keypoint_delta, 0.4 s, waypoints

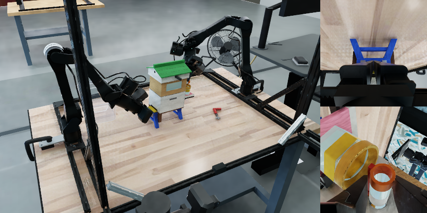R 125 560 1151, -15 49 -86, 40 -76 -51, 20. L -56 667 1031, 65 64 41, -54 0 84, 0. Camera 731, 0 52 85, 100 0 0

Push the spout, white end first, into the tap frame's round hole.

R491499495505490493495508505 L500500500498500504502500496
